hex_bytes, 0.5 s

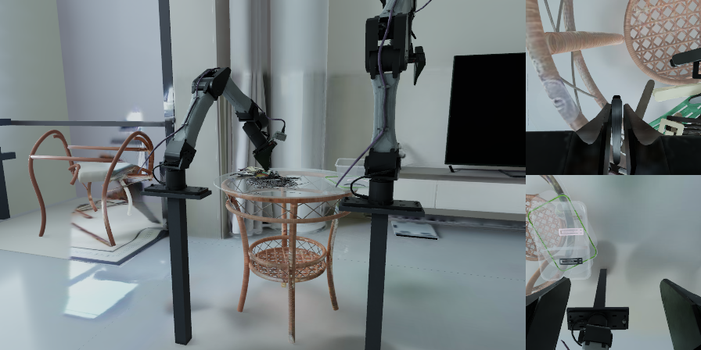R 432 -91 1147, 21 81 55, 95 -4 -30, 87. L 18 232 1450, 56 82 -6, -17 5 -98, 11. Camera 252, 0 18 98, 100 0 0

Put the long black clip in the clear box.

800800800800800800000800800800800800800FFF
